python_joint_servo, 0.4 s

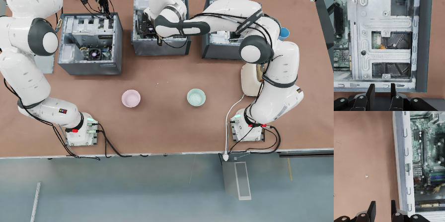R joints 30 36 26 -82 -16 114 -28, 457 13 190, 0 -1 -100, 100 -6 0, 26. L joints -15 22 -4 -95 1 117 -109, 630 330 229, 0 0 -100, 100 1 0, 26. Camera -237 2 1144, 26 -2 -97, -3 -100 1
right.servo_j([0.519, 0.631, 0.454, -1.435, -0.278, 1.985, -0.487])
right.gripper.move(0.026)
left.servo_j([-0.257, 0.387, -0.071, -1.659, 0.018, 2.041, -1.896])
left.gripper.move(0.026)

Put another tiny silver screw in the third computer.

right.servo_j([0.494, 0.603, 0.516, -1.596, -0.328, 2.099, -0.763])
